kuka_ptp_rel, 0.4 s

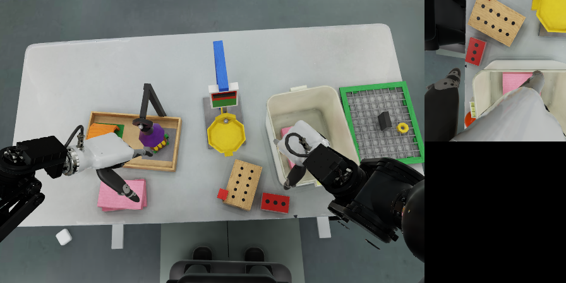R joints 140 -9 -72 119 -46 -20 -9, 338 -158 113, -8 -3 -100, 98 17 -8, 91, tips 59 65 226, 67 179 212, 11 109 168, -6 123 161, -22 138 155. L joints -69 70 -14 -108 83 -36 -9, 298 211 133, -34 -35 -87, 94 -16 -30, 91, tips -66 62 229, -74 177 215, -16 105 170, 1 120 164, 17 134 159. Camera 160 -10 869, 29 5 -96, 1 -100 -5

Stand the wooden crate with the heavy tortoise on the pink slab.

R: PTP_REL {A1 -1.92, A2 1.75, A3 2.78, A4 -0.57, A5 -3.54, A6 -1.20, A7 -1.62}
R: GRIP(93.9)
L: GRIP(93.7)
